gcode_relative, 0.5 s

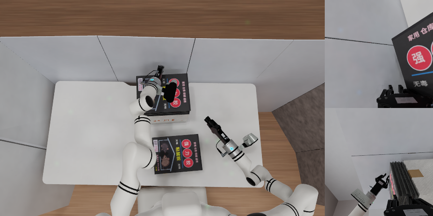R 414 -149 279, 79 62 0, 0 1 -100, 27. L 668 59 284, 73 -22 -65, -62 20 -76, 19. Camera 184 62 1372, 26 0 -97, -2 -100 0

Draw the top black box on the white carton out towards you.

T1 G91 G1 X0.0 Y0.0 Z0.0 A0.0 B0.0 C0.0 S25.6
T2 G91 G1 X-40.5 Y-2.0 Z0.5 A-0.4 B0.9 C0.0 S20.0
